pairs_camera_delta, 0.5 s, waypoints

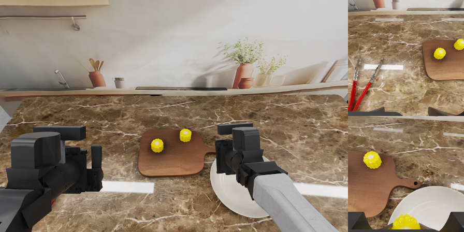R 167 158 680, -7 -5 100, 99 -7 7, 39. L -222 153 527, 1 -8 100, 100 1 -1, 73. Camera 706, 0 -68 -73

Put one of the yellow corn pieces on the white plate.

R: position x=+110 y=+57 z=-12 rotation rx=-4.0 ry=+10.3 rz=+11.7 grip=-39 | L: position x=+0 y=+0 z=+0
